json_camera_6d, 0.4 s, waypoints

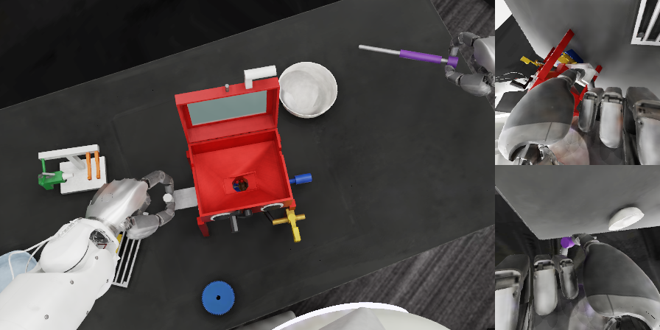R 398 -204 956, -31 -10 95, -33 94 -1, 18, tips -49 -82 195, -44 -104 195, -24 -75 100, -4 -78 94, 14 -85 84. L -142 63 915, 60 7 80, -25 -93 27, 13, tips -42 86 193, -43 108 194, -22 76 100, -2 78 94, 15 87 84. Camera 964, 0 -31 -95
{"right": {"position": [0.398, -0.204, 0.956], "rotation": [0.891, 0.317, 0.326, -0.332, 0.943, -0.010], "gripper": 0.018, "thumb": [-0.049, -0.082, 0.195], "index": [-0.044, -0.104, 0.195], "middle": [-0.024, -0.075, 0.100], "ring": [-0.004, -0.078, 0.094], "little": [0.014, -0.085, 0.084]}, "left": {"position": [-0.142, 0.063, 0.915], "rotation": [-0.761, 0.367, 0.536, -0.254, -0.927, 0.275], "gripper": 0.013, "thumb": [-0.042, 0.086, 0.193], "index": [-0.043, 0.108, 0.194], "middle": [-0.022, 0.076, 0.100], "ring": [-0.002, 0.078, 0.094], "little": [0.015, 0.087, 0.084]}}

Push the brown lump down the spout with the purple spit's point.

{"right": {"position": [0.425, -0.197, 0.969], "rotation": [0.872, 0.385, 0.304, -0.403, 0.915, -0.002], "gripper": 0.000, "thumb": [-0.049, -0.082, 0.196], "index": [-0.044, -0.105, 0.195], "middle": [-0.024, -0.075, 0.100], "ring": [-0.004, -0.078, 0.094], "little": [0.014, -0.085, 0.084]}, "left": {"position": [-0.143, 0.063, 0.915], "rotation": [-0.761, 0.370, 0.533, -0.257, -0.926, 0.275], "gripper": 0.011, "thumb": [-0.042, 0.086, 0.194], "index": [-0.043, 0.108, 0.194], "middle": [-0.022, 0.076, 0.100], "ring": [-0.002, 0.078, 0.094], "little": [0.015, 0.087, 0.084]}}
